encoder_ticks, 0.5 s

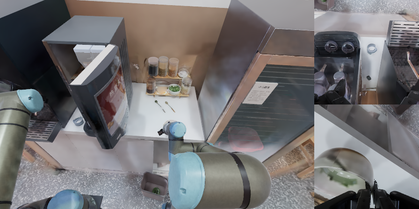R joints 94 -86 140 -179 -82 -28, 478 -100 125, 55 18 -82, -53 83 -17, 6. L joints 110 -115 106 -111 -100 17, 371 529 444, 51 1 -86, -2 100 0, 88. Camera -93 -59 969, 69 2 -73, 6 -100 3
3119,1074,3641,8,1111,1730,6,3299,742,3256,786,908,2239,88

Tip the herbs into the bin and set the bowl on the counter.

3203,1318,3468,-184,938,1991,0,3299,742,3256,786,908,2239,88
